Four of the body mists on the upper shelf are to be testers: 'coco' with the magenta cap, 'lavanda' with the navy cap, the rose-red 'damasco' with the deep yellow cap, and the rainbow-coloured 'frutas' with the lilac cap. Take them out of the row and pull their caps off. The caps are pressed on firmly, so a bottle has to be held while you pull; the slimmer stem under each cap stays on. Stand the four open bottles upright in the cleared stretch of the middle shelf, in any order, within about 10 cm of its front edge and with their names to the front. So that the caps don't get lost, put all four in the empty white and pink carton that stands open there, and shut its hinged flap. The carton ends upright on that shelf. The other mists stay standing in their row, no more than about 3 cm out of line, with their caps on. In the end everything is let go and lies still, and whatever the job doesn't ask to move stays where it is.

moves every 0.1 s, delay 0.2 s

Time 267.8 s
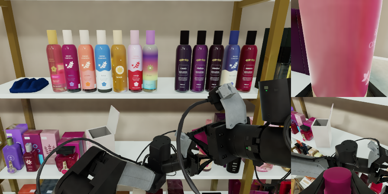C518 R532558347447533579583502555025 L561608401595497531530495405046

R499500494499492498490 L510505514502498500490
R499502497499494498490 L509504513502498500490
R500503499498495498490 L508503512503498500490
R501503500498495498490 L508502512503498500490
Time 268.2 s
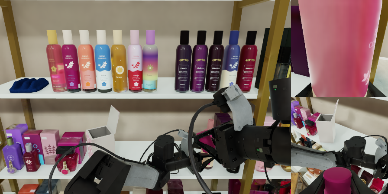C518 R533558345443535574580501560025 L564609405595497531531496405046

R502502501499496499490 L508503512503499500490
R502503501499496499490 L508503512503499499490
R499502500499496499490 L506503510503499499490
R498501501499497499490 L504503507
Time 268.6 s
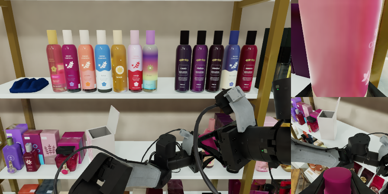C518 R534559344441537572578501563025 L565610408595497532532496405046

R498500502 L502502505
R499499502 L502499504503499499490
R499499502 L502497504503499499490
R500499502 L502498504
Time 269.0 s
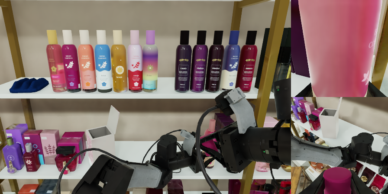C518 R534560344440538570576501565025 L566611409595497532532496405046

R500499502 L501499503
L500499502
hold
hold
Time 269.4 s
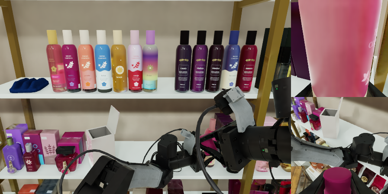C518 R534560344440538570576501565025 L567611410595496532532498405046

hold
L500503500
L500507500
L500511500
L500512500
L500511499
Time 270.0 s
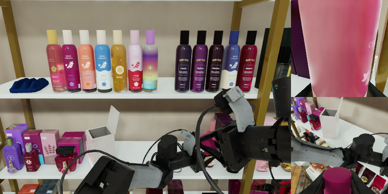C518 R534560344440538570576501565025 L567612410594496533532498405046

L500510499
L500508499
L499511499
L500509499
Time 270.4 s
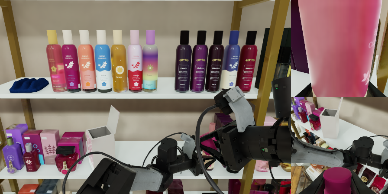C518 R534560344440538570576501565025 L567615410594496533533498405046

L500507499
L500507499498500501519
L500507499498500501519
L500507499498500501517
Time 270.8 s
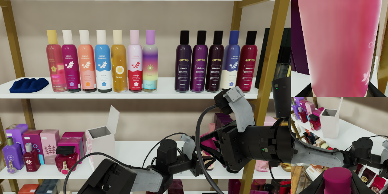C518 R534560344440538570576501565025 L567615410594494533533499405046

L500511499497500502500
L500514499496500503500
L500515499496500503500
L487509494496500503500
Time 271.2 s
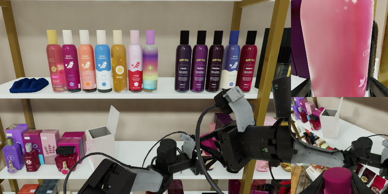C518 R534560344440538570576501565025 L567613410594492533533501406063

L474503490496500503500
L464493484497497502500
L458470483501494499500
L458467486502492498500
L460466483504486497500
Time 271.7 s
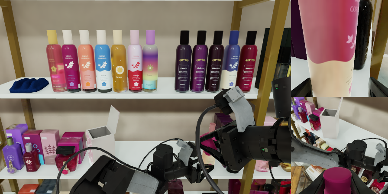C518 R534560344440538570576501565025 L561620405594499534534497406063

L462470480504481496500
L471475484504484497500
L471475486505481497500
L468476485505478497500
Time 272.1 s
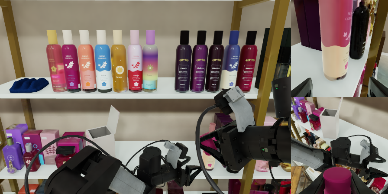C518 R534560344440538570576501565025 L548616399589502546546495411063

L460479487504474498500
L457476493505472497500
L455474502505471497500
L453478505504470498500
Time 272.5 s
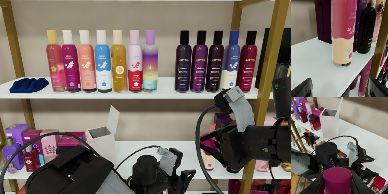C518 R534560344440538570576501565025 L539615393578502563563496422063

L452480505503470498500
L452483504503471499500
L452485502502471499500
L451486502502471499500
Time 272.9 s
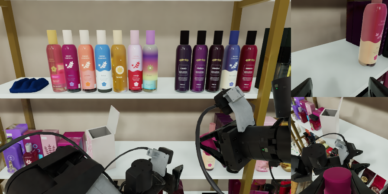C518 R534560344440538570576501565025 L527612393557501582582498443063

L451486501502470499500
L451486500502470499500
L450487499501470499535
L450488497501471500535
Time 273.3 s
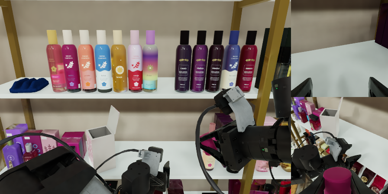C518 R534560344440538570576501565025 L514610394533501594594499467063

L449490495500471500518
L449492492500471501500
L450495489499471501500
L450496487498471501500
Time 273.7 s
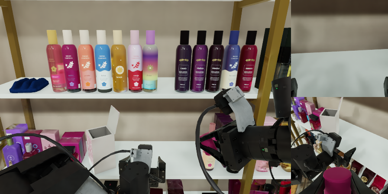C518 R534560344440538570576501565025 L501607394505499600600498495097

L450496486498471501500
L450496485498471502500
L452499490497473502500
L455501495497477502500
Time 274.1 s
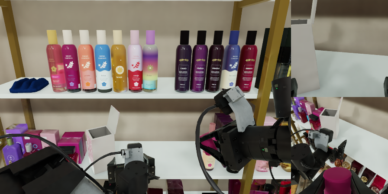C518 R534560344440538570576501565025 L488605392478499597597498522097

L461501499497481502500
L469500506498487501500
L479500509498493501500
L487501511498497501500
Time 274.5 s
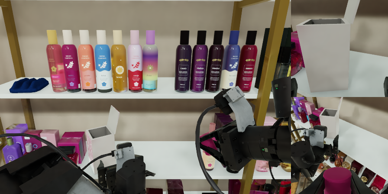C518 R534560344440538570576501565025 L477605390457500590590499543097

L492504511
L494505511
L495507511
L496509511497501502500
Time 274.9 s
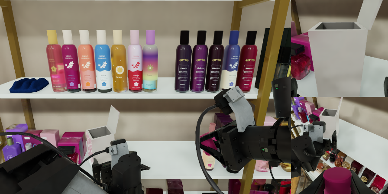C518 R534560344440538570576501565025 L472604393452500588588498548097

L497509512497501502500
L499508510498502502500
L500507507498502502500
L500506505498502501500
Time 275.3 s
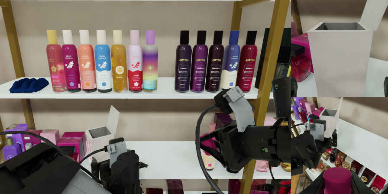C518 R534560344440538570576501565025 L470604395451500587587499549097

L500504504
L500504504
L500504504
L500504503
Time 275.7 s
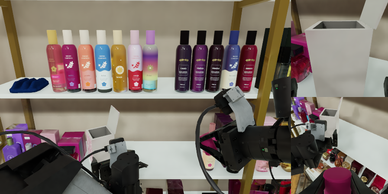C518 R534560344440538570576501565025 L470605395451500587587499549097

L501504502
L501503501
L501503501
hold
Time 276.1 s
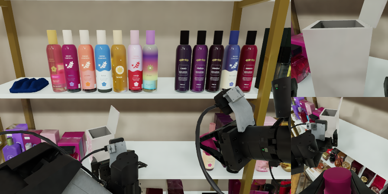C518 R534560344440538570576501565025 L470606396452500588588500548097

hold
hold
hold
hold
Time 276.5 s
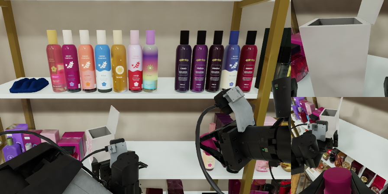C518 R534560344440538570576501565025 L470606396453501588588501547097

L495499505
L491498510
L489500515
L490502517
L493504517
L494505517
